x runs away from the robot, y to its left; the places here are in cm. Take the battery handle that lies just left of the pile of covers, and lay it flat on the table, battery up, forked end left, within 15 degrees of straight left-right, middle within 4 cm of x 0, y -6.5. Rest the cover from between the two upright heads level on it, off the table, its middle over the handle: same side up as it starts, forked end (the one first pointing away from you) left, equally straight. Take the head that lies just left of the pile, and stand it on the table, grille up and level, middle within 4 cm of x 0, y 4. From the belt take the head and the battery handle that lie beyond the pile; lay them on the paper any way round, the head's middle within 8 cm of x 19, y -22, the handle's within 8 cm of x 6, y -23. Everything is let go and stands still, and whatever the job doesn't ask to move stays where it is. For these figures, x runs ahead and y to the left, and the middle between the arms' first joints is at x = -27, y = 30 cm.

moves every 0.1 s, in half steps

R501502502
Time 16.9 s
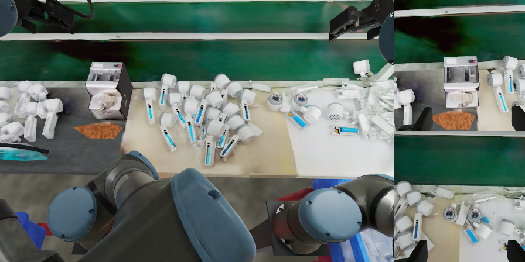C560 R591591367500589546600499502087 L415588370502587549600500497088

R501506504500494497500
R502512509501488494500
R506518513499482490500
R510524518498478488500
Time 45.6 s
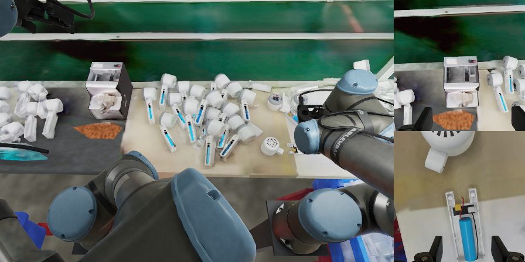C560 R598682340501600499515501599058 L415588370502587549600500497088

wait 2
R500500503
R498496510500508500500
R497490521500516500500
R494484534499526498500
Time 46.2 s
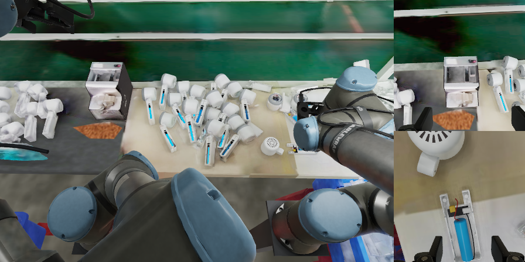C560 R598681342501600499521501598058 L415588370502587549600500497088

R493482542499532498500
R493480550499540498500
R492478559499544498500
R491478567497550497500
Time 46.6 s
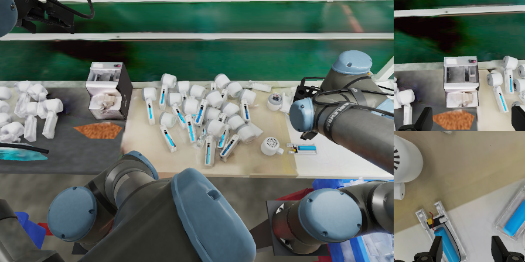C560 R596677352502600498545501589058 L415588370502587549600500497088

R489478574497556497500
R491480580497560497500
R491480586499562496500
R489484587499564496500
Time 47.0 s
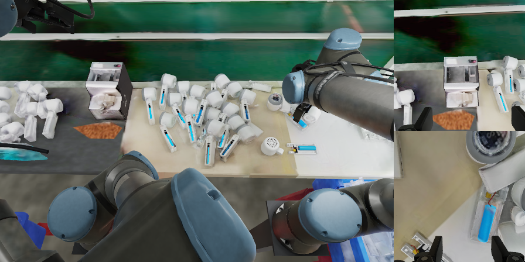C560 R594673367503600496575501566058 L415588370502587549600500497088

R490488589498566494500
R490494589496564495500
R492496587498564494500
R491500586498564494500
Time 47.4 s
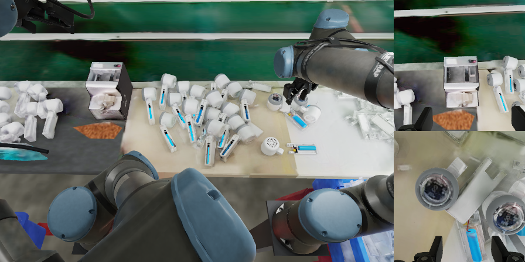C560 R593671383504600493595498531058 L415588370502587549600500497088

R494504583498562494500
R496508579498558494500
R495510572498554494500
R494510565498550494500
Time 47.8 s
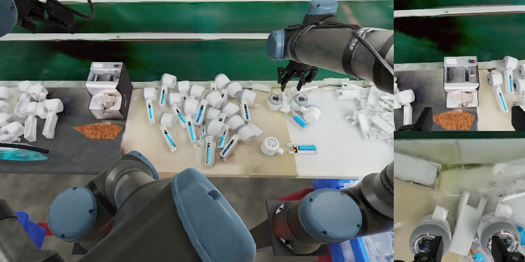C560 R591673397505599490600495495058 L415588370502587549600500497088

R496510558498544494500
R498512548499538496500
R499510540499530496500
R500510528499522498500
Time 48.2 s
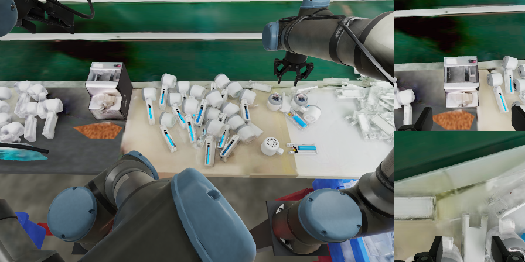C560 R591674406505599489596492473058 L415588370502587549600500497088

R498506517499514498500
R499504506500506500500
hold
hold
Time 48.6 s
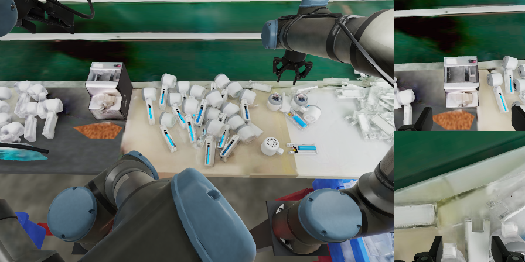C560 R591675408505599488595492469058 L415588370502587549600500497088

hold
hold
R502512499500500500467
R502522499500500500467
R502532499500500500467
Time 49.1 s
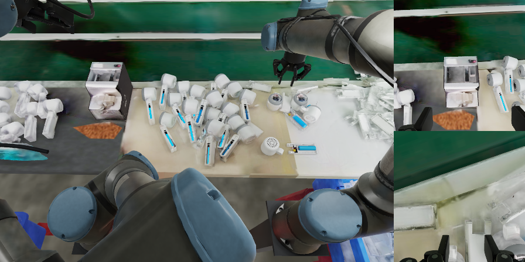C560 R591676407505599488595492469043 L415588370502587549600500497088

R503534497498502501482
R503534497
R503534497
R502532496
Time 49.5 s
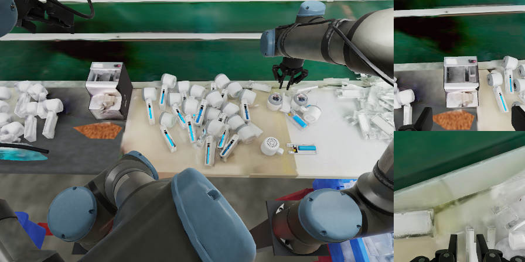C560 R591683407504599488594492468024 L415588370502587549600500497088

R502532496
R502530496
R502528496
R502522496
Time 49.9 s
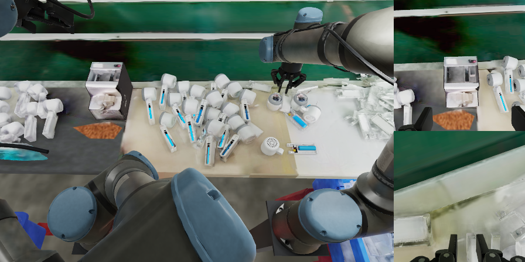C560 R591688407504599488594492468024 L415588370502587549600500497088

R502516496
R502512499
R502510499
R502506499
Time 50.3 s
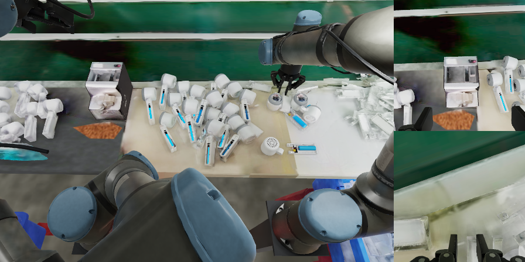C560 R592689406504599488594492468024 L415588370502587549600500497088

R502504499
R502502499500500500481
R502502499500500500481
R502502499500500500481
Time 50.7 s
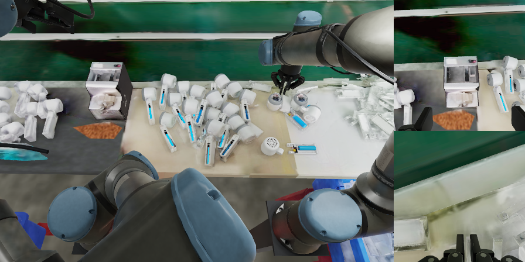C560 R592690406504599488594492468008 L415588370502587549600500497088

R500500500500500500495
hold
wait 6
R500500500500500500490
hold
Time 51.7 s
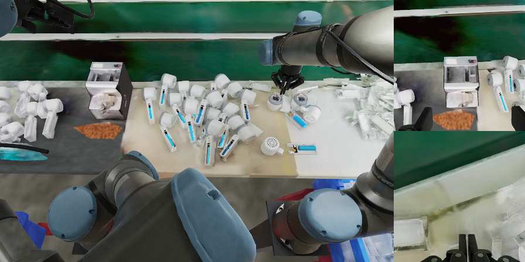C560 R592690406504599488594492468003 L415588370502587549600500497088

hold
hold
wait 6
R494498499500488500498
R486496499500474500498
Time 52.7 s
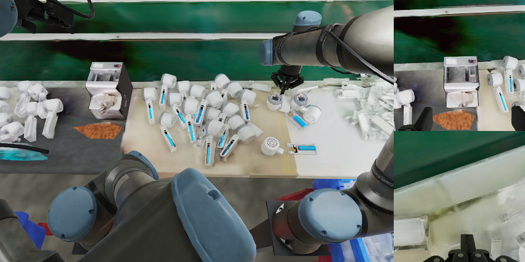C560 R591690406505599488596492472001 L415588370502587549600500497088

R480494498499464498498
R480494498500464500498
R489484499500478500498
R494476499501490502498
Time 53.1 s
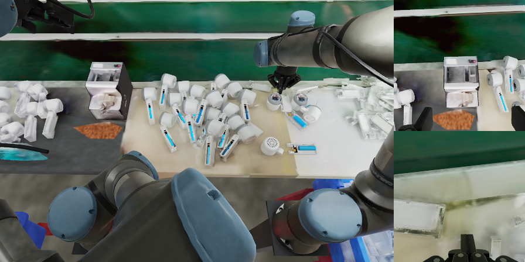C560 R588688406507599488599492490001 L415588370502587549600500497088

R498466501
R498464504
R498462504
R500462503
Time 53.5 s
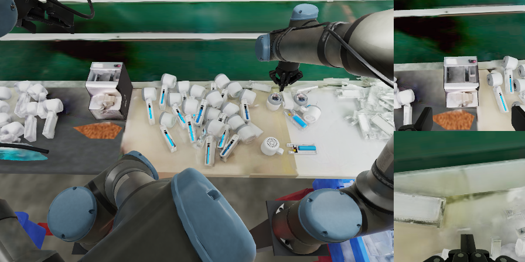C560 R588683406507599488599492490001 L415588370502587549600500497088

R500474503
R500474503
R500472503
R500474503
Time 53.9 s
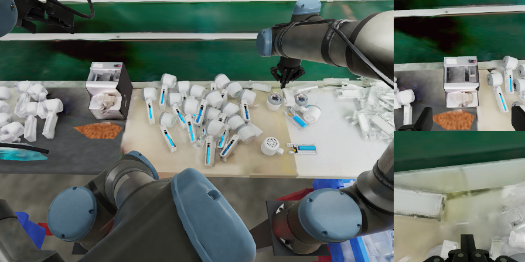C560 R588679406507599488599492490001 L415588370502587549600500497088

R500474503503484500498
R500472503503468500498
R500462503503456500498
R500464500501456502498
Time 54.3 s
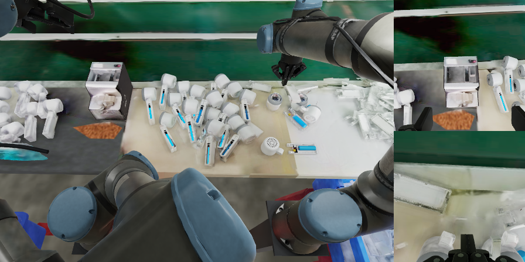C560 R588675406508599490600492505001 L415588370502587549600500497088

R500474503503472503498
R500486503503488500498
R500496503
hold
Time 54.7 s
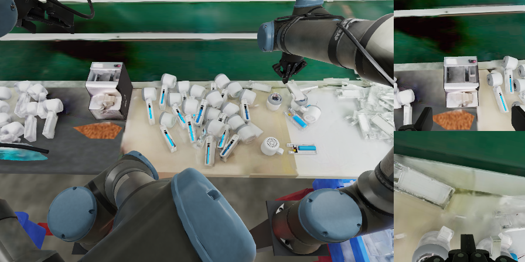C560 R588672406509599492598493517001 L415588370502587549600500497088

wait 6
R499496496500496500498
R493490480501488502498
R487480456501476504498
R481472433501464504498
